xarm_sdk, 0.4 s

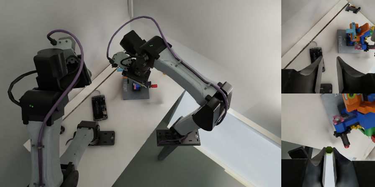R 193 -17 214, 18 30 -94, 94 -34 7, 12. L 164 182 325, 85 -9 -51, 0 -99 17, 26. Camera -192 -8 837, 47 -2 -88, -2 -100 1
right.set_servo_cartesian([193.3, -17.0, 214.1, 175.7, -20.0, 71.4])
right.set_gripper_position(118)
left.set_servo_cartesian([164.3, 182.0, 325.4, 161.7, -57.2, 15.7])
left.set_gripper_position(256)

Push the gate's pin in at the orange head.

right.set_servo_cartesian([234.3, 34.6, 257.7, 176.9, -42.1, 60.4])
right.set_gripper_position(0)
left.set_servo_cartesian([164.1, 182.1, 325.3, 161.6, -57.2, 15.8])
left.set_gripper_position(259)
